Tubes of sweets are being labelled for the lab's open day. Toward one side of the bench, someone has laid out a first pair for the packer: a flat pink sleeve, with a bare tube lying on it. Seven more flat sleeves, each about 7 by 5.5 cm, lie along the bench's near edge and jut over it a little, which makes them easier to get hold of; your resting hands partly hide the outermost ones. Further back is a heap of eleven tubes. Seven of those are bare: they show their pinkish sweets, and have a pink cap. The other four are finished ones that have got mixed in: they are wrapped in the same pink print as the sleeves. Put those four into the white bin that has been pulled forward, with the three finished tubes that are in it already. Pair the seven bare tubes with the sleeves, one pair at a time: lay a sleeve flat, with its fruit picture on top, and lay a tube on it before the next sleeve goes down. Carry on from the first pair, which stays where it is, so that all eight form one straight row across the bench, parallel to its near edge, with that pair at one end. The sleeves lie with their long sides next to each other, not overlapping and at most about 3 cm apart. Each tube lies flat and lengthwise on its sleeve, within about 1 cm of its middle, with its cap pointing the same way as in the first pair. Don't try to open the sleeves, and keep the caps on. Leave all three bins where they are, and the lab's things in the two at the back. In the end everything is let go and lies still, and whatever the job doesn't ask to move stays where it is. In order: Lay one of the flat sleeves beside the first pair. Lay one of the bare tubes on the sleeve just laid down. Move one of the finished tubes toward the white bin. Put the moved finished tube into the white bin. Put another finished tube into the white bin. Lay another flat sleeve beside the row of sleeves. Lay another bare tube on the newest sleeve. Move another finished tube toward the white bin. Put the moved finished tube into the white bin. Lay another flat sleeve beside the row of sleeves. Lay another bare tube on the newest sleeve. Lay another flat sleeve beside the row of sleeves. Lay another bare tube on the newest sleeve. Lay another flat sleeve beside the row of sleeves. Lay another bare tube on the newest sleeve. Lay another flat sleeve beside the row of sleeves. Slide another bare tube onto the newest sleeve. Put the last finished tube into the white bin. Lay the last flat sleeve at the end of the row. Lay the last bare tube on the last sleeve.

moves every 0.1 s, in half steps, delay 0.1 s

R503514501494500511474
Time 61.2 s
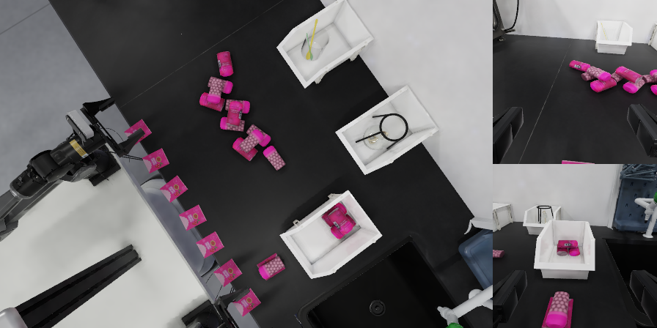C586 R511695172581513558559492419099 L422702296573526564567497425099

R504530500488502523474
R503560497470504546486
R500578491456504563500
R491578480444506572500
R485574470441506576500
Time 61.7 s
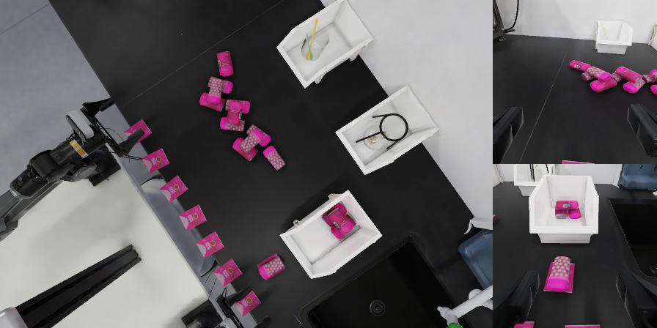C586 R510711170570553548559495420073 L422702296573526564567497425099

R475566458439506579500
R467562453439504581500
R454550455443500584500
R443540455445500589500
R446524462456500574500
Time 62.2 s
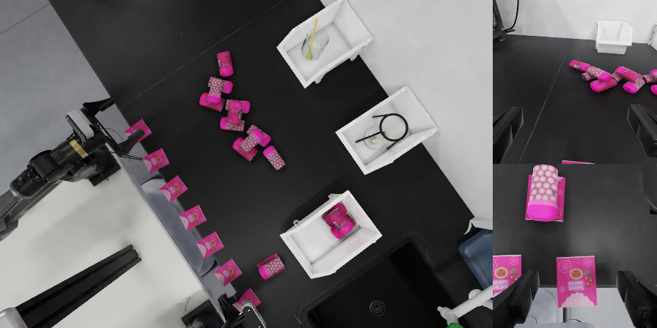C586 R502725162526595515559497420073 L422702296573526564567497425099

R453510468465498561500
R466500478479498537500
R476494484486498523500
R479492487491498515500
R482492488493500514500
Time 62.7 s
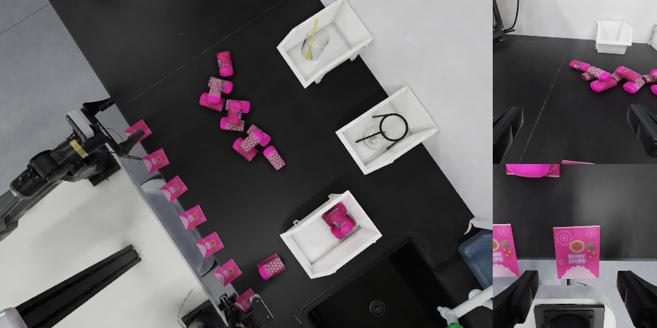C586 R499726159506600504560499420073 L422702296573526564567497425099

R482492488492500512500
R482492488492498512500
R482494488494498511500
R484498489495500509500
R489500494496500506500
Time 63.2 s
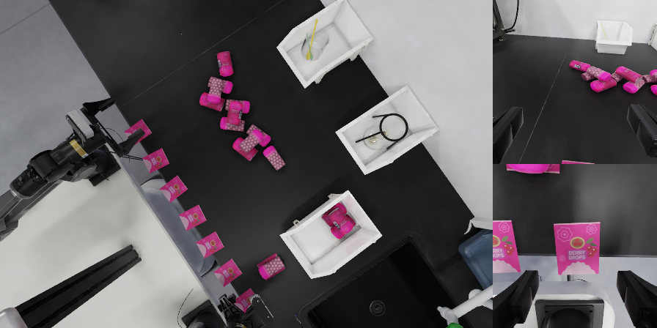C586 R498726159503600502560500420073 L422702296573526564567497425099

R494500496
hold
hold
hold
hold
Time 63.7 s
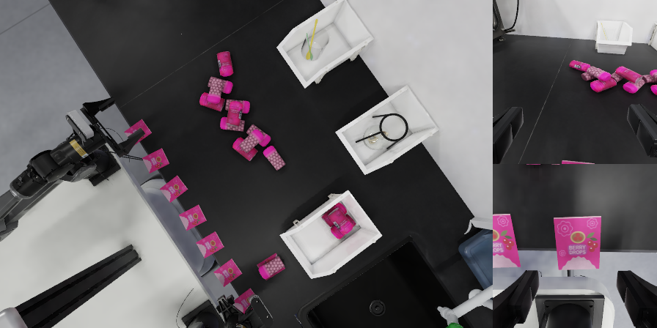C586 R497726158501600501560500420073 L422702296573526564567497425099

R497516497
R496532495
R496548495
R498556496
R501546497
R502536499
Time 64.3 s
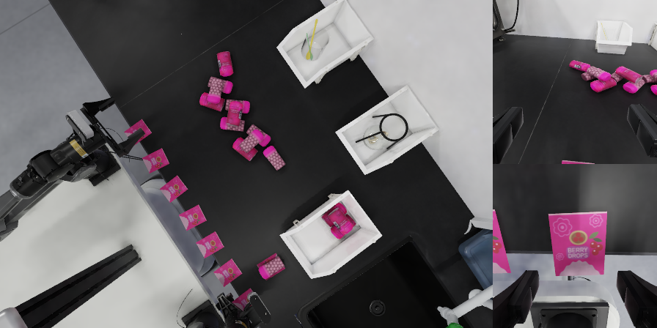C586 R496733157500600500559500420073 L422702296573526564567497425099

R502520499
R502512499
R499506498
R498506496
R498504496
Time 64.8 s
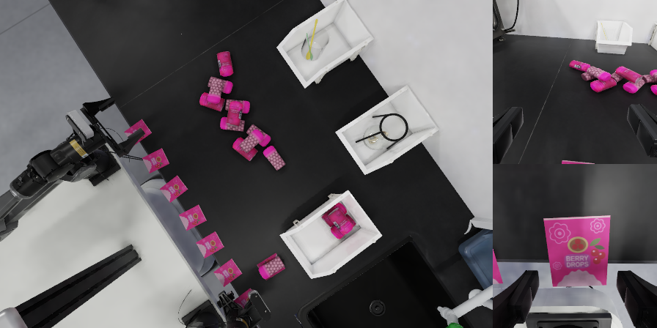C586 R496735158500600501559500420073 L422702296573526564567497425099

R498504496
hold
hold
hold
hold
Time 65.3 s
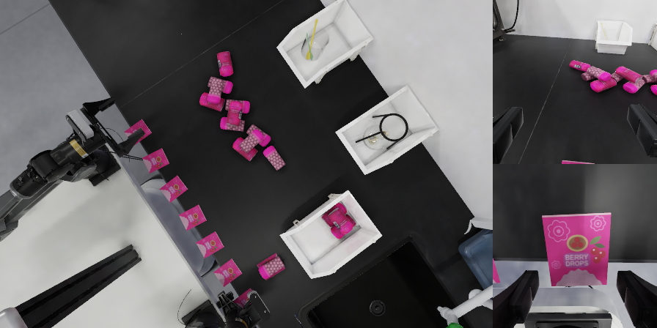C586 R496736157500600501560500420073 L422702296573526564567497425099

hold
R500500500500498500495 L501488502495500504495
R500500500500498500495 L502476504490498511495
R501500502500498500492 L514448516478498525495
R500500500500500500492 L526422526471498534500
R500500500500500500492 L553416540475506548500
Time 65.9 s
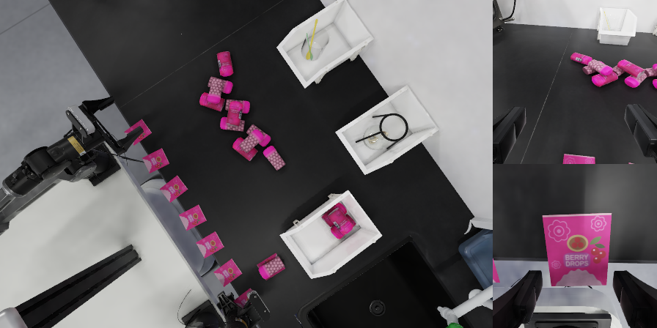C586 R496736157500600501560500420064 L422699297569538562568498426093

R500500500500500500492 L571426548478516560500
R500500500500500500492 L595452552489538570500
R500500500500500500492 L610472552495556574500
R500488500500500500492 L621498547500574570500
R500478500500500500492 L624516544498580564500
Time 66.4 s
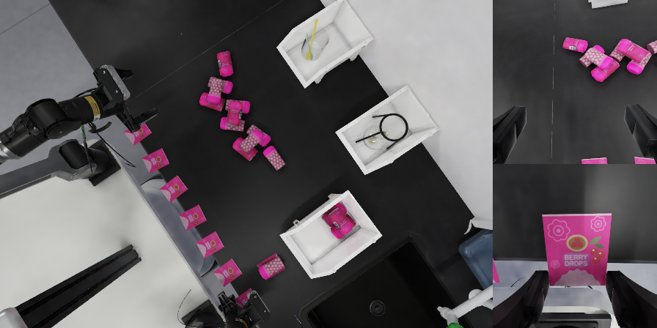C586 R496736157500600501560500420052 L439688308553573544548517414093

R501452502500500500495 L624538540494582555500
R501432506500500500495 L620548535490578546500
R503414538499500503506 L609564529482568538500
R506406569498502505500 L597572523477556532500
R512426608497506508500 L568556510477536523500
